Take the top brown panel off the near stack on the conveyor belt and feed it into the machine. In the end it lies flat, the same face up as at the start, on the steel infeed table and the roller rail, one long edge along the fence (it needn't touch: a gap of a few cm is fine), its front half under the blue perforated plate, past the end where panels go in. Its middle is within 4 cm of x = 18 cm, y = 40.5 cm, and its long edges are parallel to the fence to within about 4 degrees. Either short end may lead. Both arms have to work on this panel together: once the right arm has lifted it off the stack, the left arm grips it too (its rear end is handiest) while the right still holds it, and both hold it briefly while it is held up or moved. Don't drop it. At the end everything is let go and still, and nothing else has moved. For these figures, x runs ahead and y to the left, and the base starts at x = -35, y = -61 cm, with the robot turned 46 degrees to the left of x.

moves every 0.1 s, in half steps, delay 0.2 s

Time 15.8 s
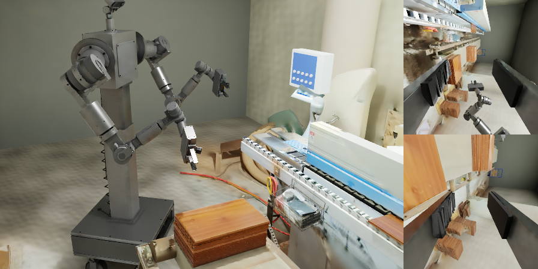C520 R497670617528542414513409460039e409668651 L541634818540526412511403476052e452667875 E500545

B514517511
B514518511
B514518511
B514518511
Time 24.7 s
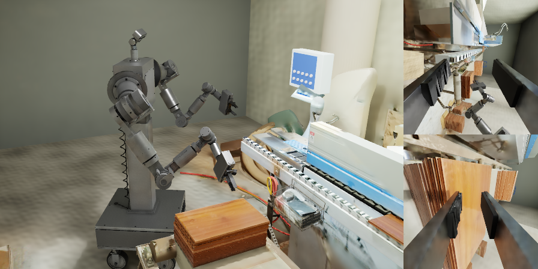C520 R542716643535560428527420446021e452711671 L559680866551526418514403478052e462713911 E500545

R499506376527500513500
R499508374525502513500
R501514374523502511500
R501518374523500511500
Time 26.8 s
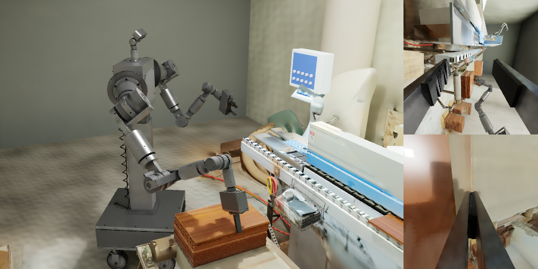C520 R543730579519590462539457418000e461695635 L559680866551526418514403478052e463713911 E500545

R486502529
R487502525
R491502521
R495502512
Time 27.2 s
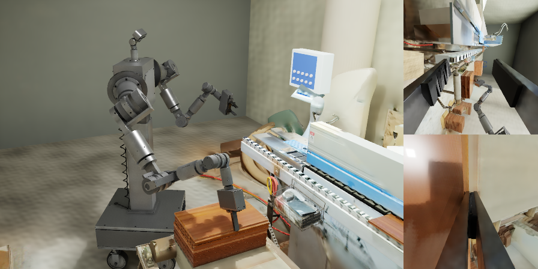C520 R540730584519590462539457418000e458697637 L559680866551526418514403478052e463713911 E500545

hold
hold
hold
R500488500
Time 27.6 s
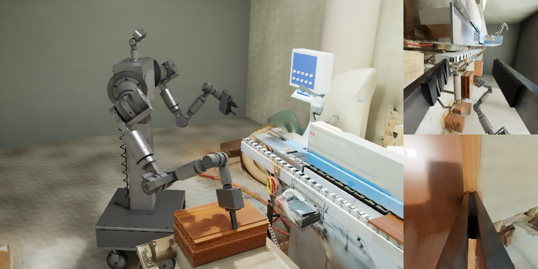C520 R540730585519590462539457418000e458698637 L559680866551526418514403478052e463713911 E500545

R500474498
R502456502
R505444510496500498500
R506452532488500495514
R507464552483500491506
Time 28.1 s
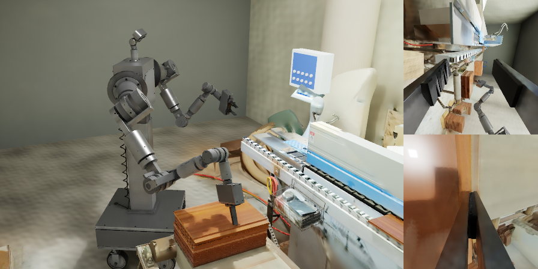C520 R540720588520589459538455419005e459698639 L559680866551526418514403478052e463713911 E500545

R509484588473498488500
R509500618465498484500
R509508630463498484509
R510508632463498482510
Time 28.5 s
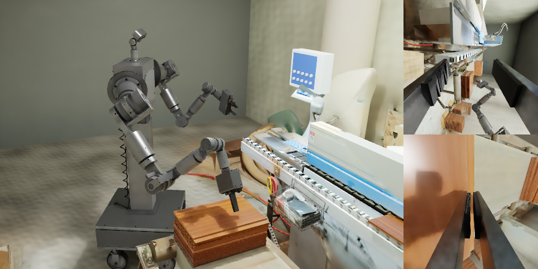C520 R542716605528577443533437430004e456704648 L559680866551526418514403478052e463713911 E500545

R510506634465498482508
R510506634463498484505
R510504634463498484506
R510504634463498484505
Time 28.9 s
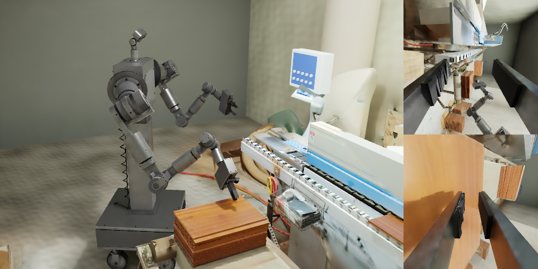C520 R544717633537552423522415453018e449712666 L559680866551526418514403478052e463713911 E500545

R511506622465498484506
R510510610469498484505
R508524570471498486500
R508538532473498490500
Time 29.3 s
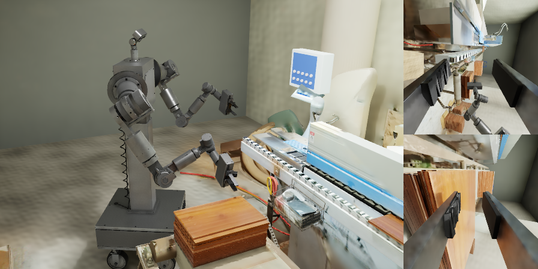C520 R546718659542524413510403478027e447714681 L559680866551526418514403478052e463713911 E500545

R506550508475500489500
R506556494475500489500
R505538488486500495500
R507522488494500498500
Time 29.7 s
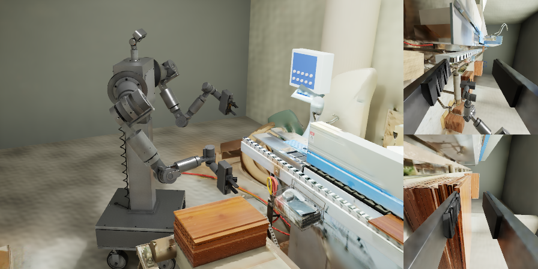C520 R547728662544502410501400498027e448714686 L559680867551526418514403478052e462713911 E500545

R506512492
hold
hold
hold
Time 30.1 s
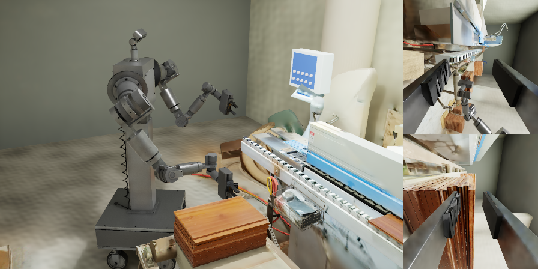C520 R548731661544500410500400500027e450714686 L559680867551526418514403478052e462713911 E500545

R503500490
R507500478
R509500473
R509500473
R509500477500500500495
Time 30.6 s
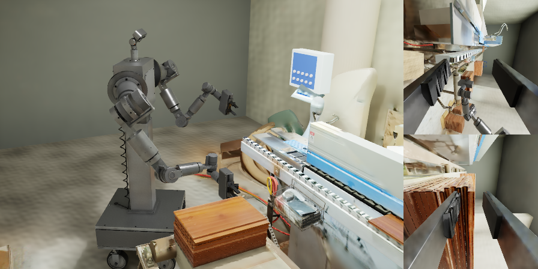C520 R549731657544500410500400500027e450714684 L559680867551526418514403478052e462713911 E500545

R509500479500500500495
R505500490500500500476
R500500498500500500477
R500500500500500500493
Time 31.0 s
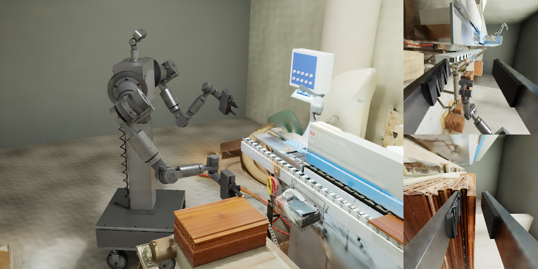C520 R551731653544500410500400501008e450714681 L559680867551526418514403478052e462713911 E500545

R500502500500500500493
R500502500502500500493
hold
hold
hold
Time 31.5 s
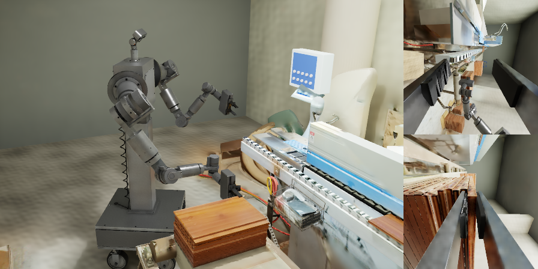C520 R551731653544500410501400500009e450714681 L559680867551526418514403478052e462713911 E500545

hold
R500488500
R500476500
R498460506
R497444512498498502492
R496446532498492502492
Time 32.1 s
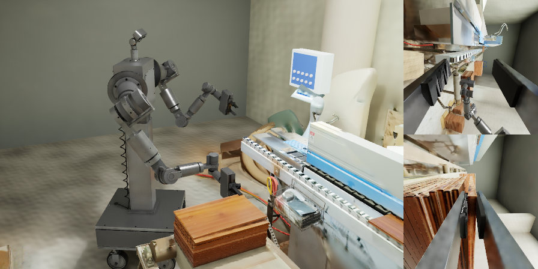C520 R551725654544501410499400499009e449714680 L559680867551526418514403478052e462713911 E500545

R493452550496488504492
R491456583498482504492
R488458609498476504492
R487456619498472502492
